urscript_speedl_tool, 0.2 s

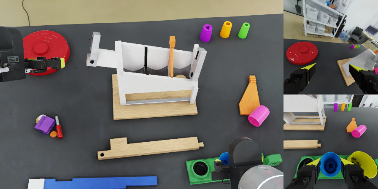R 219 789 275, -9 82 57, 99 2 12, 43. L -240 658 493, 47 67 58, 88 -38 -27, 85. Camera 842, 0 85 52, 100 0 0

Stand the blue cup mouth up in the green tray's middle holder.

speedl(in_tool([-0.004, 0.005, 0.004, 0.00, -0.04, 0.00]), a=5) # right
rq_move(82) # right
speedl(in_tool([0.000, 0.000, 0.000, 0.00, 0.00, 0.00]), a=5) # left
rq_move(0) # left
